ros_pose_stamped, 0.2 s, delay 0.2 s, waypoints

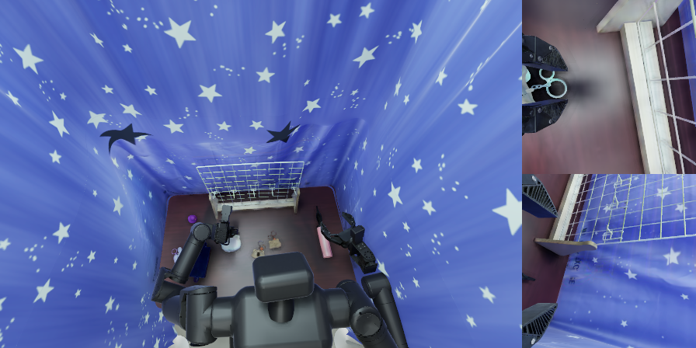R 371 -276 255, 87 35 -34, 37 -93 0, 108. L 395 213 29, 32 -5 -95, -17 -99 0, 43. Camera 7 35 1316, 49 0 -87, -5 -100 -2
right_pose: {position: {x: 0.3711, y: -0.2761, z: 0.2550}, orientation: {x: -0.804, y: -0.156, z: -0.563, w: 0.110}}
right_gripper: {position: 0.1080}
left_pose: {position: {x: 0.3946, y: 0.2133, z: 0.0289}, orientation: {x: 0.983, y: -0.082, z: 0.163, w: 0.013}}
left_gripper: {position: 0.0427}

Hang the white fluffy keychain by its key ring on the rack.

right_pose: {position: {x: 0.3709, y: -0.2766, z: 0.2550}, orientation: {x: -0.804, y: -0.157, z: -0.563, w: 0.108}}
left_pose: {position: {x: 0.3962, y: 0.2107, z: 0.0176}, orientation: {x: 0.987, y: -0.090, z: 0.130, w: 0.009}}
left_gripper: {position: 0.0422}
